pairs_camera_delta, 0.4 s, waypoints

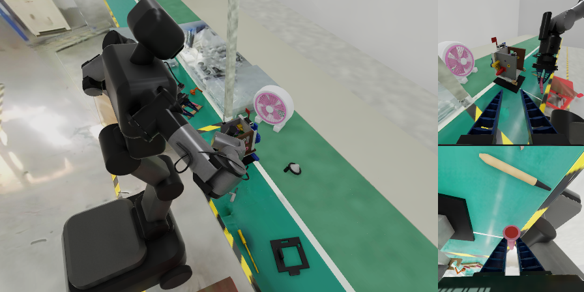R -54 110 1316, -30 43 85, -68 53 -51, 17. L -122 -163 1368, 84 53 -11, -48 62 -63, 38. Camera 1081, 1 -69 -73

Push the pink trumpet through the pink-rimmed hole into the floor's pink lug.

R: position x=+120 y=+16 z=-79 rotation rx=+14.0 ry=+4.3 rz=-4.4 grip=-17 | L: position x=+0 y=+0 z=+0 grip=+1
